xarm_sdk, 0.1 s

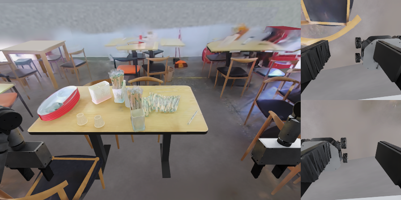R 421 -451 105, -9 -1 -100, -2 -100 1, 72. L 423 432 105, -8 -3 -100, -5 -100 3, 72. Base. Camera 121 -2 660, 83 0 -56, -1 -100 -1
right.set_servo_cartesian([420.8, -451.3, 105.2, 179.6, 5.2, -1.1])
right.set_gripper_position(849)
left.set_servo_cartesian([423.2, 432.4, 105.0, 178.2, 4.3, -2.8])
left.set_gripper_position(849)
base.move(0.0, 0.0, 0.0)

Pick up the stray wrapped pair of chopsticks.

right.set_servo_cartesian([420.8, -451.2, 105.2, 179.6, 5.2, -1.1])
base.move(10.0, 0.0, 0.0)
